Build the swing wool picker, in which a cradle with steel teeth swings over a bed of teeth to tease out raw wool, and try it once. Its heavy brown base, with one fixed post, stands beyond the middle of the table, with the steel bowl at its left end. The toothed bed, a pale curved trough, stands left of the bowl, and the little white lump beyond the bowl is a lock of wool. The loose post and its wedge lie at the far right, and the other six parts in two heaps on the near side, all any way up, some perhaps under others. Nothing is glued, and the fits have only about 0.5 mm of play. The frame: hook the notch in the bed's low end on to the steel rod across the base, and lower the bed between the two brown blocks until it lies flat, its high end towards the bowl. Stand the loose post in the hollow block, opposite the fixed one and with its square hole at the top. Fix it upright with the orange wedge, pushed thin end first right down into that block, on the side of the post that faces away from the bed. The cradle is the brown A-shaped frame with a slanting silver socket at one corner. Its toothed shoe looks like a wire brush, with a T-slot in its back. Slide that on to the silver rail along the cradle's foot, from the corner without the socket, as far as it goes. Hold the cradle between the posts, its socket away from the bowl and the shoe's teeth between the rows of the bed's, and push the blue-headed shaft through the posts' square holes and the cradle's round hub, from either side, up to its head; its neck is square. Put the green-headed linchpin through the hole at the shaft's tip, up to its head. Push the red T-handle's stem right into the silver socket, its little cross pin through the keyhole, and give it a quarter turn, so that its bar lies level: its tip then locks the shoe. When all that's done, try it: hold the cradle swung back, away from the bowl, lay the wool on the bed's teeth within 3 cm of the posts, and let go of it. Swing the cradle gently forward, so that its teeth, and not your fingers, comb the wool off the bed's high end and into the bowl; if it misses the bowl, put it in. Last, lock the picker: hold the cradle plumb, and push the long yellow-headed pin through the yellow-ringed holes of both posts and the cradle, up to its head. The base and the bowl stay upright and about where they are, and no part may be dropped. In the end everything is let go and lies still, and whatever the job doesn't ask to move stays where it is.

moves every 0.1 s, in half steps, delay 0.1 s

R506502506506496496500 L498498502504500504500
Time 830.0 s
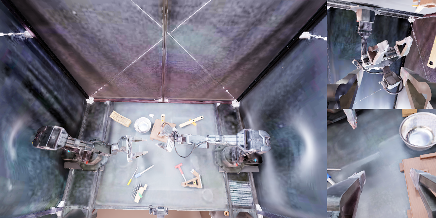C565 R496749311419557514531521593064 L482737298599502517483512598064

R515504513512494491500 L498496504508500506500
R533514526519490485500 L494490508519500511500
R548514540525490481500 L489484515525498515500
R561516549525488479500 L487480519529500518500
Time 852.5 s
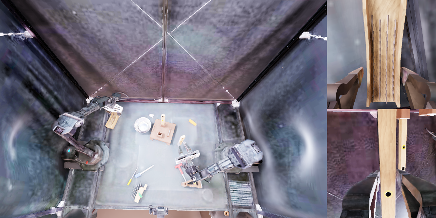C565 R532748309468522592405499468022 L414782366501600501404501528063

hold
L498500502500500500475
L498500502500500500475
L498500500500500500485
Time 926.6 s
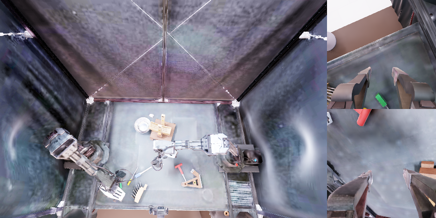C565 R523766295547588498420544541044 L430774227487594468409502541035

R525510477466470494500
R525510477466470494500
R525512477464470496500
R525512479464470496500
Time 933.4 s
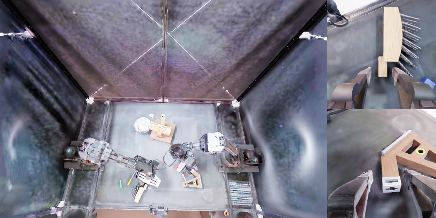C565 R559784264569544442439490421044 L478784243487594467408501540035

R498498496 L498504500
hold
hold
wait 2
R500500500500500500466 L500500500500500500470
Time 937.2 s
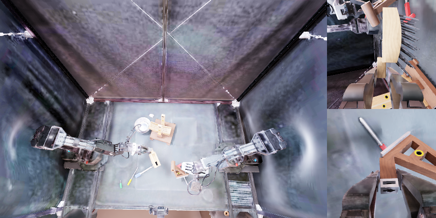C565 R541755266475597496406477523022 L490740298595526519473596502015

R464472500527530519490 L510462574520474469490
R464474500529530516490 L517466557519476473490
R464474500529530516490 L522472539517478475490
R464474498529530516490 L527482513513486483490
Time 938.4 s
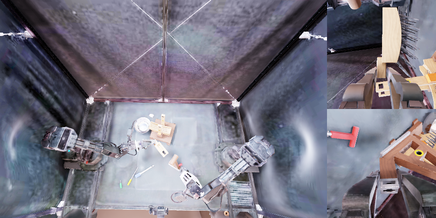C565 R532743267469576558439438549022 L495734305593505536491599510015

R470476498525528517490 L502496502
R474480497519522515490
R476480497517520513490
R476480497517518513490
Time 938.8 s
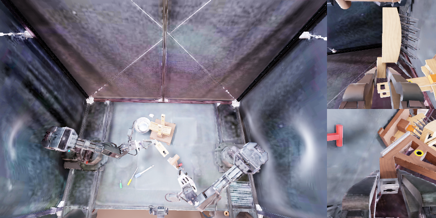C565 R530740268475566571451428549022 L495734305593504536491599511015

R476482495517518513490
R478484495515516513490
R480486495513514511490
R482488497509508510490
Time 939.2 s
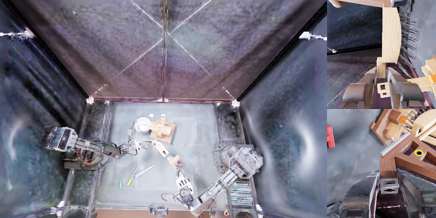C565 R528738268480559578459422548022 L495733305593504536491599511015

R486492497504502508490
R486494497502500506490
R488494495502500506490
R486494497502500506490
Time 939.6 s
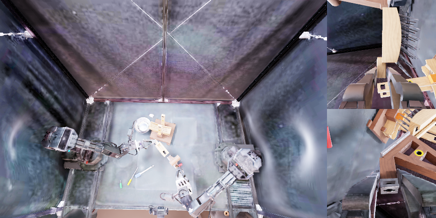C565 R527738267480557580461421547022 L495733305593504536491599511015

R490496499
R494498498
hold
hold
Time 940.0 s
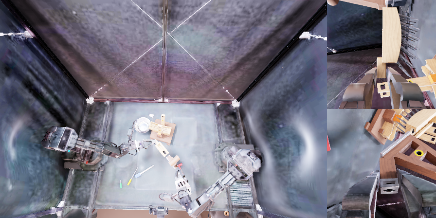C565 R527737267479556580462420546022 L495733305593504536491599511015

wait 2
L504504498498504500490
L508504498498506498490
L512504497496506496490
L512506495496508498490
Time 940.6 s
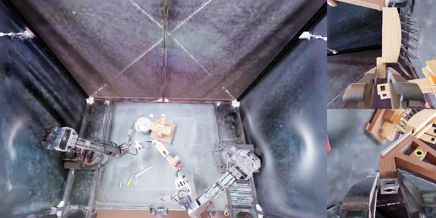C565 R526737267479556580462420546022 L496734305594504533493599511015

L510502493498506498490
L506500498
hold
hold
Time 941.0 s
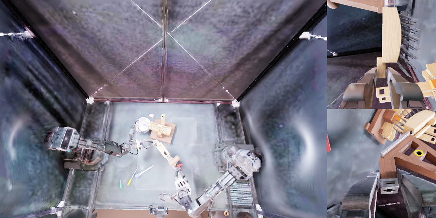C565 R526737267479556580462420546022 L497734304595503531493599511015

hold
hold
hold
hold
hold
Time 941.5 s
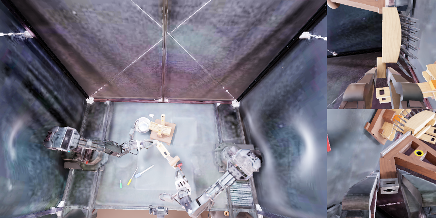C565 R526737267479556580462420546022 L497734304595503531493599510015

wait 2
L502500496
L504500492502498502490
L509504481
L515504473
L515506473
R496498504 L511502477
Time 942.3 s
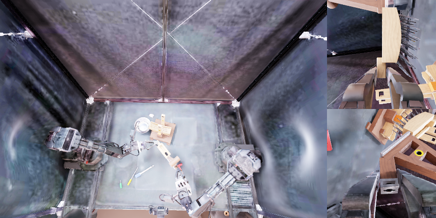C565 R527738266479557580461420546022 L499735303594504534492599510015

R494498508 L511500475
R494498508 L515500471
R492496508 L516500465502506500490
R493494510 L516500461502508500490
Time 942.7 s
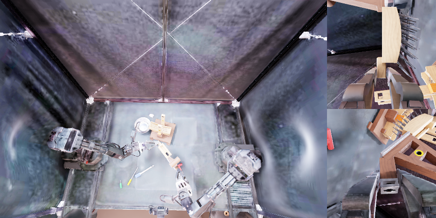C565 R528738265479557579461421547022 L500736303593504536492599510015

R491496513 L516500457502508500490
R491494513 L514500457502510500490
R489494515 L510498459502510500490
R489494517 L508496460502510500490
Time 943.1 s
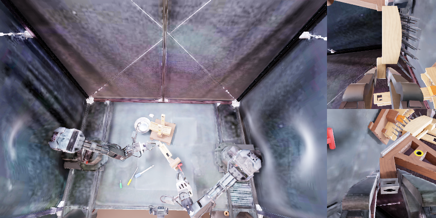C565 R528738265479557579460421547022 L501736303593504537492599509015

R489496517 L508496460502510500490
R489494517 L508498462502510500490
R489494517 L508496460502512500490
R489494517 L506496462502512500490
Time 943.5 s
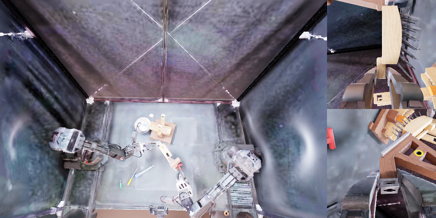C565 R528738265479557579460421547022 L501736303593504537492599509015

R489494517 L508498462502512500490
R489494517 L505498476502508500490
R489496519 L503498486502504500490
R489494519 L502498496502502500490
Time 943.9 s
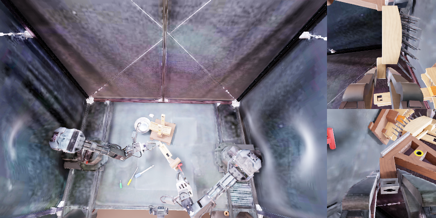C565 R528738265479557579460421547022 L501736303593503537493599510015

R489494519 L500500502500500500490
R489494517 L494502500502498500490
R491496517 L488500497
R491496513 L485502491502498500490
R494498506 L481502487
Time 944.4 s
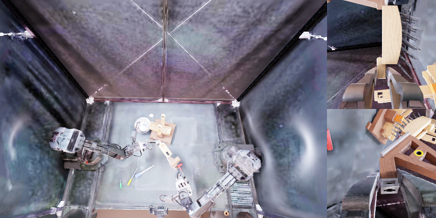C565 R527737266479556580462420546022 L500735305592502540494599509015

R496498504 L479502481502500500490
L483504481
L487504481
R504500500 L491502480
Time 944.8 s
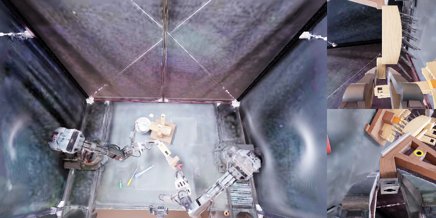C565 R526737267478556580462420546022 L499735305591501542495599509015

L493504480
R504500500 L493502480
L495504480
L495502484
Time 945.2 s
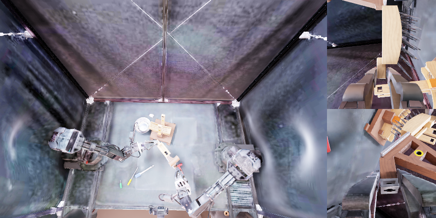C565 R526737267478556580462420546022 L498735305591501542494599510015

L499502486
L499500490
L502498492
L502500492
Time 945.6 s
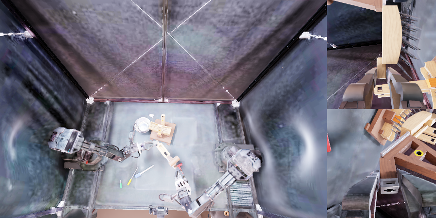C565 R526737267478556580462420546022 L498736304591502541494599510015

L502500492
L502500494
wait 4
L500494496
L498492496500500504490
